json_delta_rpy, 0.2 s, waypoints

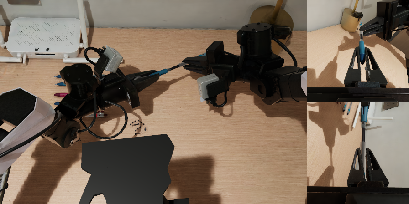R 413 -146 162, 48 76 -45, 53 16 83, 8. L 390 -61 165, 36 -93 -8, -84 -36 40, 10. Camera -11 7 851, 44 -8 -90, -13 -99 3

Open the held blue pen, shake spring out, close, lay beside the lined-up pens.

{"right": {"position": {"x": -0.3, "y": -0.3, "z": -1.5}, "rotation": {"roll": 1.0, "pitch": 1.9, "yaw": -1.3}, "grip": 0.00}, "left": {"position": {"x": 1.1, "y": -4.8, "z": -0.8}, "rotation": {"roll": 0.4, "pitch": -0.3, "yaw": -0.3}, "grip": 0.00}}
